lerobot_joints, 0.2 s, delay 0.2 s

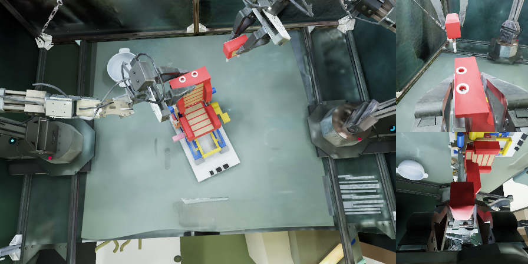R joints -43 -7 2 42 76 -67, 153 -91 320, -29 65 -70, -92 -39 2, 27. L joints 0 -17 41 118 24 -123, 85 32 286, 37 -91 -18, -93 -37 -2, 36. Camera -204 20 861, 26 -1 -97, -6 -100 -1
{"right_j1.pos": -42.7, "right_j2.pos": -6.8, "right_j3.pos": 1.8, "right_j4.pos": 41.6, "right_j5.pos": 75.8, "right_j6.pos": -67.3, "right_grip.pos": 44, "left_j1.pos": 0.4, "left_j2.pos": -17.3, "left_j3.pos": 41.0, "left_j4.pos": 118.3, "left_j5.pos": 23.9, "left_j6.pos": -122.9, "left_grip.pos": 57}

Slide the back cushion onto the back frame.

{"right_j1.pos": -42.7, "right_j2.pos": -6.8, "right_j3.pos": 1.8, "right_j4.pos": 41.6, "right_j5.pos": 75.8, "right_j6.pos": -67.3, "right_grip.pos": 0, "left_j1.pos": 2.1, "left_j2.pos": -15.7, "left_j3.pos": 41.8, "left_j4.pos": 121.0, "left_j5.pos": 23.5, "left_j6.pos": -124.6, "left_grip.pos": 0}
